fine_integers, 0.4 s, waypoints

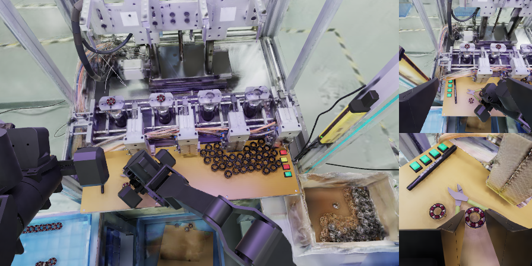R 417 176 50, 46 47 -76, 71 -70 0, 20. L 355 252 388, 75 0 -66, 1 -100 1, 86. Camera 149 22 832, 45 -5 -89, -9 -100 1
41655,17629,5011,-25047,-10424,-9337,2023,35518,25163,38826,28580,162,12989,8596

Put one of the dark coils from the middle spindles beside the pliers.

41776,17779,2904,-25050,-10424,-9350,1332,35519,25157,38831,28562,145,13009,8596
